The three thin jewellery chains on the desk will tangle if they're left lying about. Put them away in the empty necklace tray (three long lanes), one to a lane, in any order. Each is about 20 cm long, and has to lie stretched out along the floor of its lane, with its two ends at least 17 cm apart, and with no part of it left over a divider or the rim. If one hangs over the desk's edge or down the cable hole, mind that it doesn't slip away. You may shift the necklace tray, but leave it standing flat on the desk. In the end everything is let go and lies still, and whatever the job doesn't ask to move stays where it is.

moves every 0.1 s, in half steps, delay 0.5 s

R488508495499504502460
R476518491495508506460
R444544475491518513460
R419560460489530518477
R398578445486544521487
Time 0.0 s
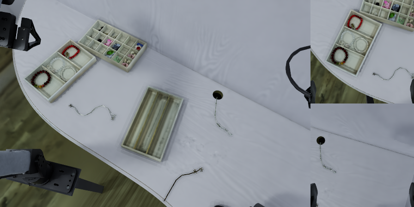C566 R594610302511589545597501475098 L419612343509589545598501480098

R393586443484554522500
R397596443482564522500
R404602446481570520500
R410606450481574518500
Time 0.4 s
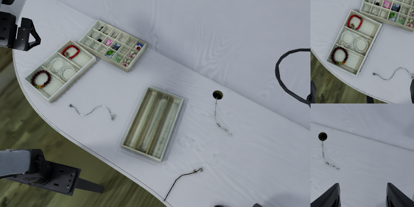C566 R588615301508591541596504473044 L419612343509589545598501480098

R410610452482576516500
R416614457482578516500
R417618460483580513500
R423626467481578512500
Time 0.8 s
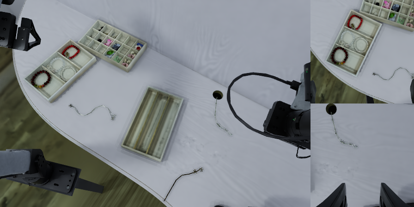C566 R568630291504596529590509458037 L419612343509589545598501480098

R422630469480576510500
R434618476482568510500
R442604482486560510500
R460574491492544509500
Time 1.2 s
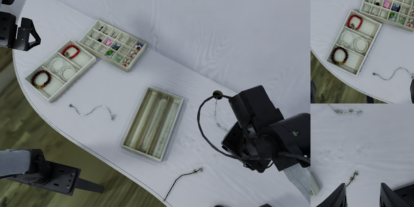C566 R551649282503599514575508434037 L419612343509589545598501480098

R473552494497530505500
R486526496499518502500
R496514493498510501500
R505508488495506497500
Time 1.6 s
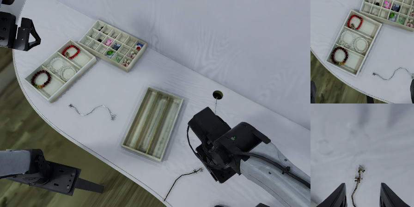C566 R540670277503600502552500415037 L419612343509589545598501480098

R510508484494504495500
R511508482492504494500
R513508479492502494500
R511506482492502494500
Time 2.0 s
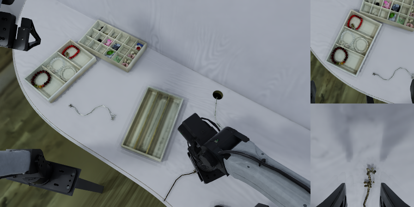C566 R535678277499600502539502408037 L419612343509589545598501480098

R512504484494500495500
R509502489494500495500
R506500492
hold
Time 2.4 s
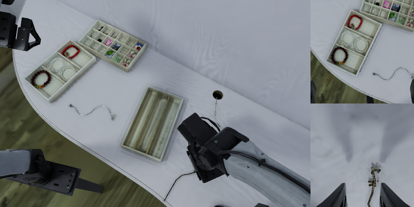C566 R535678278498600502537503407037 L419612343509589545598501480098

hold
hold
R497498503
R497498505
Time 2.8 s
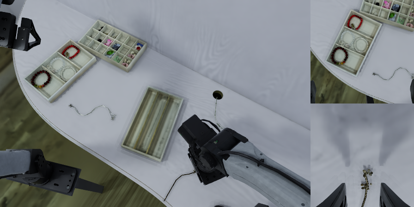C566 R536679276500600500537500407037 L419612343509589545598501480098

R497498505
R497498505
R497498505
R497498505
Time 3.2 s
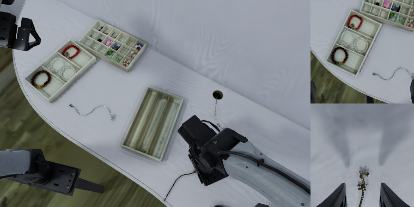C566 R536679275501600499537498407037 L419612343509589545598501480098

R497498505
R497498505
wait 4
R500508500
R502514499
R501522498
R506530494
R508530491
R508528491
R505522494
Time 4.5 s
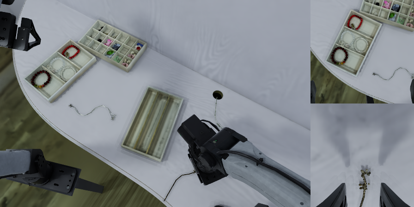C566 R536679276500600499537499407037 L419612343509589545598501480098

R505520496
R505518496
R505518494
R506516492
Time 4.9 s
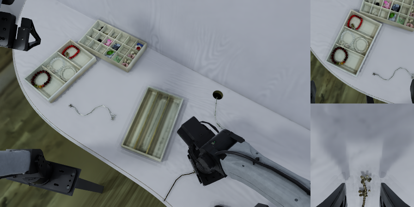C566 R536682276500600499537499407037 L419612343509589545598501480098

R506512492
R506510494
R506510492
R506508492
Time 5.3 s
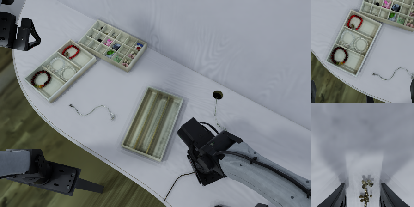C566 R536684276500600500537500407037 L419612343509589545598501480098

R506508492
R508508491
R508508493
R506508492499500498464
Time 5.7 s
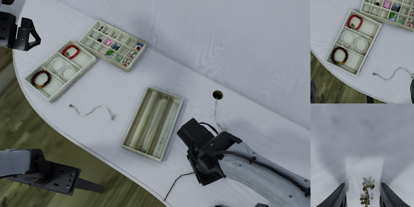C566 R536684276500600500537500407037 L419612343509589545598501480098

R506508492499500498464
R508508491498500499485
R508508493498500499491
R508508491498500499491
R506508492498500499491
R503490495
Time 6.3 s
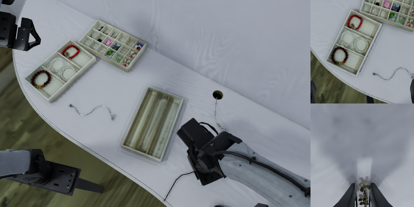C566 R536684276499600500537500407013 L419612343509589545598501480098

R500470500
R492426502508486498491
R483386507518472497491
R472352511527458494491
R473340506530452489491
R467344508530450481491
R463348509530448476491
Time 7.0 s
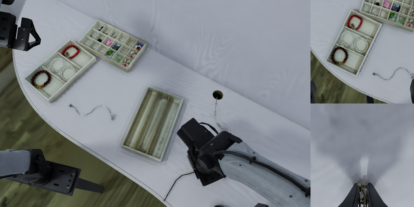C566 R536683276500600499537499407010 L419612343509589545598501480098

R448360516531448472491
R436372524532450467491
R421398530533452463491
R410412536535454464491
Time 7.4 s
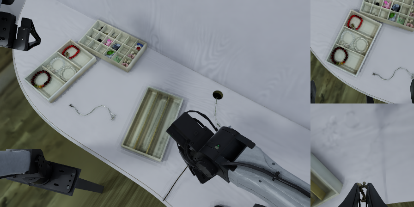C566 R527661279496599514554514417010 L419612343509589545598501480098

R411438537533458465491
R415456538532464467491
R433472535527470473491
R445480531522476477491
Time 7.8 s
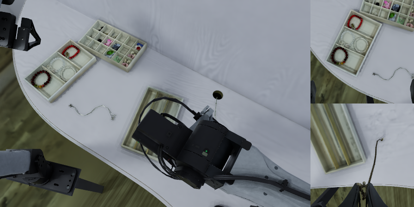C566 R513638282497596530576521438010 L419612343509589545598501480098

R465482523516484485491
R477484520514490490491
R491486511510494493491
R498488509508496493491
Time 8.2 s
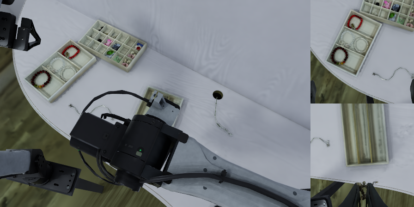C566 R494629286502590543589517459010 L419612343509589545598501480098

R500488506507496496491
R502490506505496496491
R499490504505496496491
R499490504505498496491
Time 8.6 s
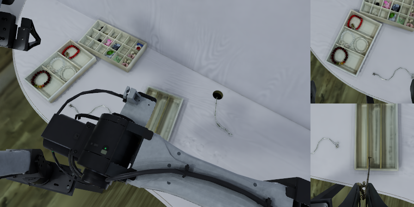C566 R487629289504588548593514466010 L419612343509589545598501480098

R499490504
R499496502
R501498502
hold
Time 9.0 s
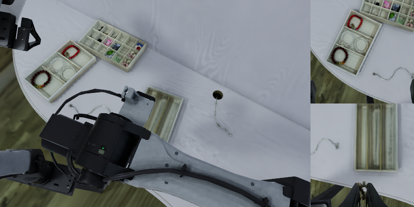C566 R487628290505587548593513467010 L419612343509589545598501480098

hold
hold
hold
hold
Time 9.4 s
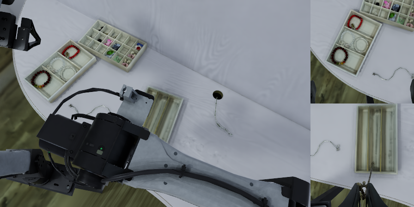C566 R487627290506586550594512468010 L419612343509589545598501480098

hold
hold
hold
hold
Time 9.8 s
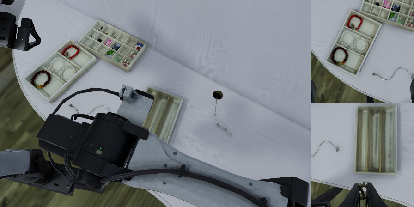C566 R487627290506586550594512468010 L419612343509589545598501480098

hold
hold
hold
hold
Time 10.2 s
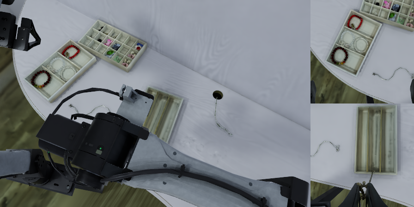C566 R487627290506586550594512468010 L419612343509589545598501480098

hold
hold
hold
hold
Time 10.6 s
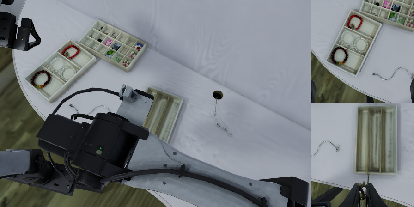C566 R487627290506586550594512468010 L419612343509589545598501480098

hold
hold
hold
hold
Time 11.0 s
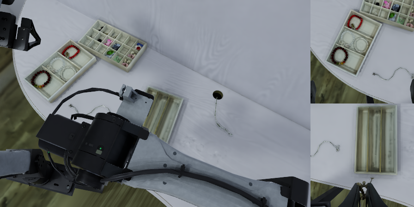C566 R487627290506586550594512468010 L419612343509589545598501480098

hold
hold
hold
hold
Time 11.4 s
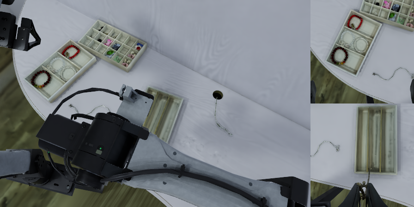C566 R487627290506586550594512468010 L419612343509589545598501480098

hold
hold
hold
hold
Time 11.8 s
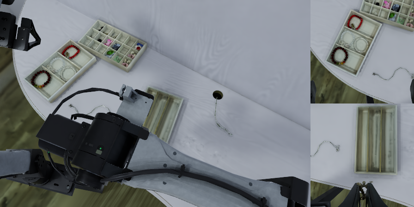C566 R487627290506586550594512468010 L419612343509589545598501480098

hold
hold
hold
hold
